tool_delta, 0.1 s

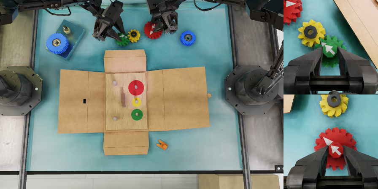R 58 783 430, -47 87 -16, -30 1 96, 24. L -85 779 388, 56 77 -30, -48 1 -88, 24. Camera 823, 0 98 18, 100 0 0

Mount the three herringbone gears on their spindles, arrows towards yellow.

R509499484500500501476 L500500500500500500476
